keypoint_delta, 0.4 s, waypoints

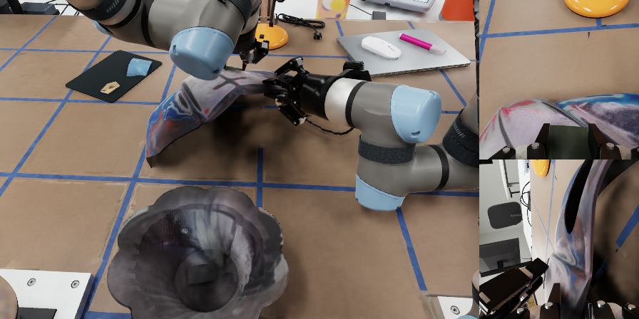R 61 394 572, -61 34 71, 13 93 -34, 22. L -14 384 649, -4 84 54, 99 9 -7, 38. Camera 481, -1 73 68, 100 1 0

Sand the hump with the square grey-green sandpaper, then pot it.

R500499500503522493497482507 L476499483479488514553497509
